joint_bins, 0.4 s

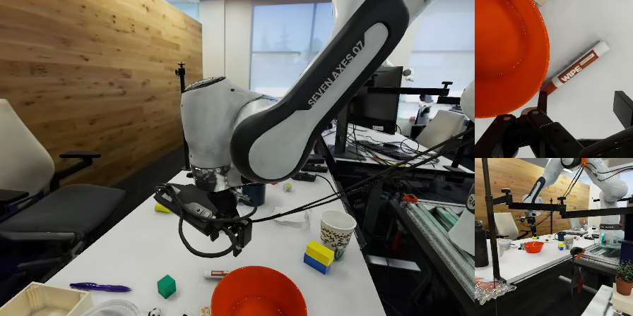R joints 42 37 -24 -108 9 137 131, 579 183 114, -5 -15 -99, 91 -42 2, 65. Camera 446 580 460, 25 -91 -33, -96 -27 1

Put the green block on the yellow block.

115 154 137 177 135 112 123 188
